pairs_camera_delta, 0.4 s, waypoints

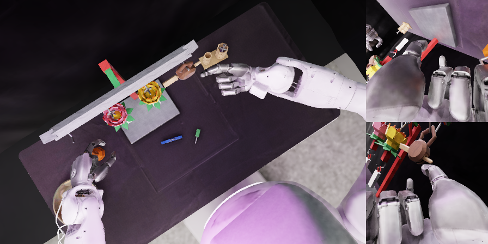R 73 -146 781, -90 12 -43, 41 -17 -90, 31, tips -52 -73 196, -49 -114 197, -27 -77 97, -7 -80 91, 11 -88 81. L -264 98 910, 50 -41 76, -78 -60 19, 41, tips -52 70 195, -50 119 195, -27 77 97, -6 80 92, 12 87 83. Camera 1045, 0 -8 -100

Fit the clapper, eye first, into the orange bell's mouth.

R: position x=+10 y=-23 z=+26 rotation rx=+21.3 ry=+8.7 rz=-2.0 grip=-1 middle middle_x=+0 middle_y=+0 middle_z=+0 ring ring_x=+0 ring_y=+0 ring_z=+0 | L: position x=-74 y=+25 z=+26 rotation rx=-5.9 ry=-14.4 rz=-2.0 grip=+3 thumb thumb_x=+0 thumb_y=+0 thumb_z=+0 index index_x=+0 index_y=+0 index_z=+0 ring ring_x=+0 ring_y=+0 ring_z=+0
